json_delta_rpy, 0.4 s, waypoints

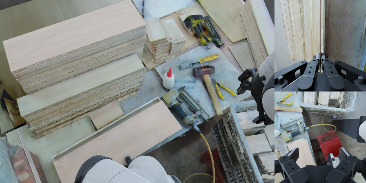R 327 -326 508, -2 1 -100, -100 -1 2, 85. L 352 31 99, 96 29 2, 2 1 -100, 4. Camera 156 48 1097, 45 -13 -88, -27 -96 0

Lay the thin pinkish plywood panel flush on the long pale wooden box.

{"left": {"position": {"x": -0.2, "y": -0.8, "z": -3.6}, "rotation": {"roll": 0.0, "pitch": -0.1, "yaw": 0.0}, "grip": 0.00}}
